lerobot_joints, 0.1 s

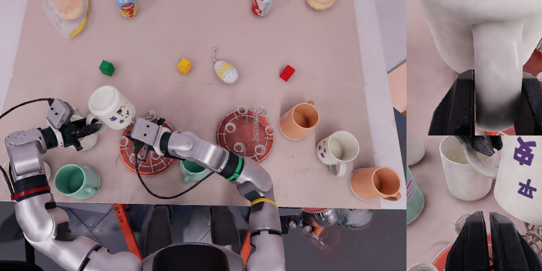R joints -78 -15 44 10 57 45 12, 321 162 171, 27 88 -39, 96 -29 1, 4. L joints -66 75 -45 47 -54 31 -78, 357 256 159, 46 -70 -54, -67 -67 30, 19. Camera 137 -5 853, 26 -3 -97, -2 -100 2
{"right_j1.pos": -78.1, "right_j2.pos": -15.2, "right_j3.pos": 43.6, "right_j4.pos": 9.9, "right_j5.pos": 56.9, "right_j6.pos": 45.4, "right_j7.pos": 12.1, "right_grip.pos": 5, "left_j1.pos": -65.7, "left_j2.pos": 74.9, "left_j3.pos": -45.3, "left_j4.pos": 46.5, "left_j5.pos": -54.3, "left_j6.pos": 31.0, "left_j7.pos": -78.0, "left_grip.pos": 23}

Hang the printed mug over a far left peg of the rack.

{"right_j1.pos": -77.9, "right_j2.pos": -15.4, "right_j3.pos": 43.7, "right_j4.pos": 10.7, "right_j5.pos": 57.9, "right_j6.pos": 47.6, "right_j7.pos": 11.3, "right_grip.pos": 5, "left_j1.pos": -63.4, "left_j2.pos": 75.4, "left_j3.pos": -44.4, "left_j4.pos": 44.6, "left_j5.pos": -56.1, "left_j6.pos": 30.2, "left_j7.pos": -76.4, "left_grip.pos": 0}
